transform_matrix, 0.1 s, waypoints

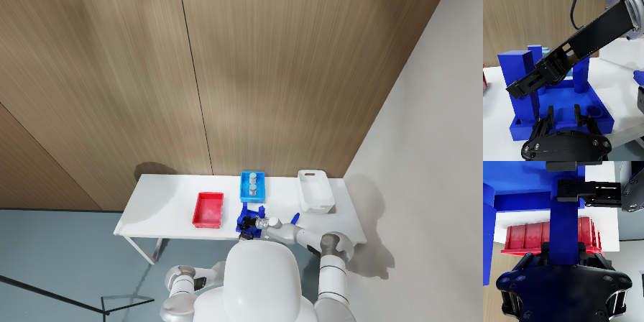R 539 75 94, 31 77 -56, -93 36 -1, 31. L 513 27 38, 97 -25 -3, -25 -97 1, 35. Camera -64 29 1269, 69 4 -72, 5 -100 -1
right matrix: -0.193 -0.932 0.306 0.539 -0.525 0.362 0.771 0.075 -0.829 -0.012 -0.559 0.094; gripper: 0.031
left matrix: 0.031 -0.250 0.968 0.513 0.007 -0.968 -0.250 0.027 0.999 0.015 -0.028 0.038; gripper: 0.035

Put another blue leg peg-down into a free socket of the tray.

right matrix: -0.337 -0.801 0.495 0.534 -0.456 0.599 0.658 0.072 -0.824 -0.004 -0.567 0.088; gripper: 0.000
left matrix: 0.074 -0.248 0.966 0.506 -0.019 -0.969 -0.247 0.032 0.997 0.000 -0.077 0.023; gripper: 0.034
